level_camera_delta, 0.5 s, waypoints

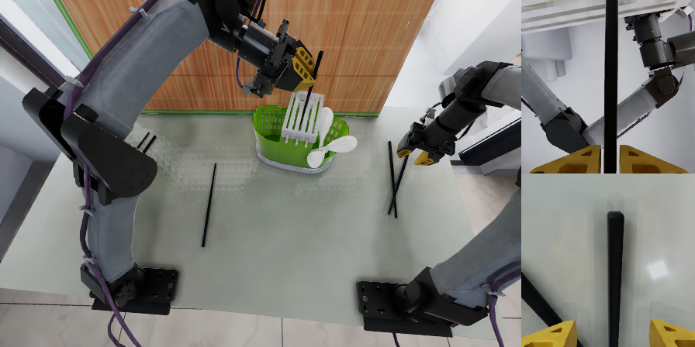R 412 524 281, -7 99 -12, 87 0 -49, 35. L 81 273 313, 88 40 -27, 35 -14 93, 6. Camera 551, -3 91 41, 100 3 0

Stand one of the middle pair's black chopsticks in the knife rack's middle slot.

R496520497494499502499 L501508502497499502494
